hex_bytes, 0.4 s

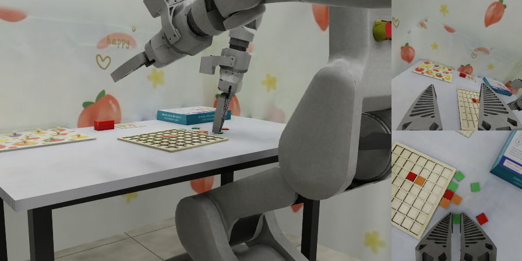R 68 214 1250, -21 97 6, 29 0 96, 21. L -123 24 926, -54 34 77, 69 -34 64, 119. Camera 230, 0 18 98, 100 -1 0

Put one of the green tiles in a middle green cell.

82C7EE7767F88017FEE21800800800800800800031
